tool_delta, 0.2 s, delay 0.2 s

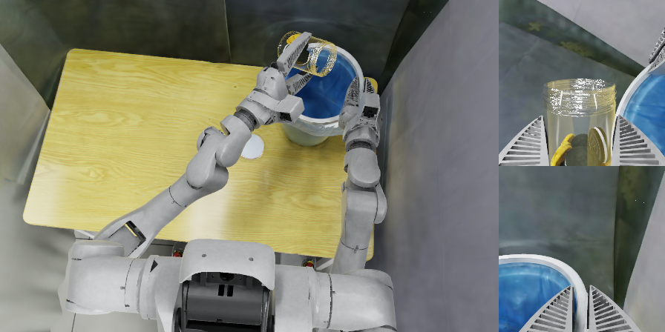R 299 1045 572, 16 37 91, 98 0 -18, 18. L 149 942 596, 63 10 77, 27 90 -34, 91. Camera 1293, 0 95 31, 100 0 0

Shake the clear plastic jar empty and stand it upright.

R500500500500500500495 L508501511500500504489
